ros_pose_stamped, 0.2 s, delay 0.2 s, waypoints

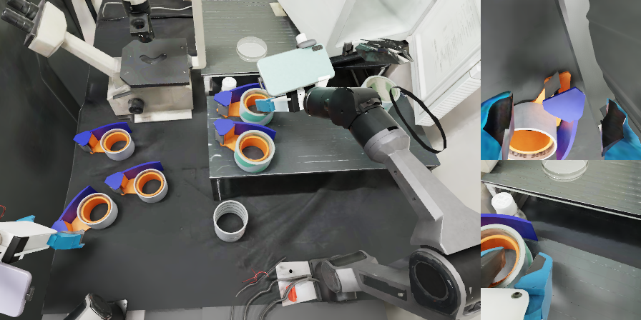R 425 -188 184, 70 15 -70, 22 -97 1, 42. L 203 361 53, 25 0 -97, 41 91 10, 81. Camera -3 5 714, 45 -14 -88, -18 -98 7
right_pose: {position: {x: 0.4248, y: -0.1882, z: 0.1839}, orientation: {x: -0.917, y: -0.105, z: -0.384, w: 0.038}}
right_gripper: {position: 0.0422}
left_pose: {position: {x: 0.2028, y: 0.3606, z: 0.0531}, orientation: {x: 0.215, y: 0.968, z: 0.027, w: 0.122}}
left_gripper: {position: 0.0813}

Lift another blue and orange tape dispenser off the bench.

right_pose: {position: {x: 0.4248, y: -0.1883, z: 0.1866}, orientation: {x: -0.917, y: -0.105, z: -0.382, w: 0.040}}
right_gripper: {position: 0.0432}
left_pose: {position: {x: 0.2053, y: 0.3599, z: 0.0248}, orientation: {x: 0.226, y: 0.969, z: 0.002, w: 0.101}}
left_gripper: {position: 0.0823}
